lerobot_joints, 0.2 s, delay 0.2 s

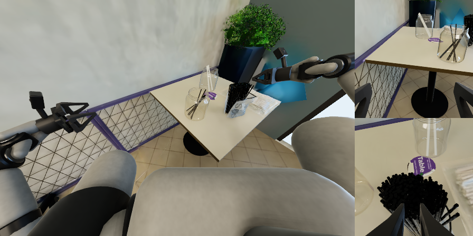R joints -9 73 24 -114 70 51 -28, 583 -352 266, 74 44 -51, 46 -89 -9, 16. L joints 33 38 76 -121 55 30 -82, 372 425 231, 75 -66 -6, -66 -75 1, 89. Torso joints 520. Base. Camera 65 58 498, 70 1 -72, 1 -100 0
{"right_j1.pos": -8.8, "right_j2.pos": 72.6, "right_j3.pos": 24.0, "right_j4.pos": -113.7, "right_j5.pos": 70.2, "right_j6.pos": 51.2, "right_j7.pos": -28.4, "right_grip.pos": 18, "left_j1.pos": 33.4, "left_j2.pos": 37.9, "left_j3.pos": 76.5, "left_j4.pos": -121.0, "left_j5.pos": 54.5, "left_j6.pos": 30.4, "left_j7.pos": -81.6, "left_grip.pos": 99, "t1.pos": 520.0, "forward.pos": 0.0, "left.pos": 0.0, "turn_left.pos": 0.0}

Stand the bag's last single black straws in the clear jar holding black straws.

{"right_j1.pos": -8.9, "right_j2.pos": 73.0, "right_j3.pos": 21.7, "right_j4.pos": -107.5, "right_j5.pos": 67.5, "right_j6.pos": 49.5, "right_j7.pos": -28.6, "right_grip.pos": 19, "left_j1.pos": 33.4, "left_j2.pos": 37.9, "left_j3.pos": 76.5, "left_j4.pos": -121.0, "left_j5.pos": 54.5, "left_j6.pos": 30.4, "left_j7.pos": -81.6, "left_grip.pos": 99, "t1.pos": 520.0, "forward.pos": 0.0, "left.pos": 0.0, "turn_left.pos": 0.0}
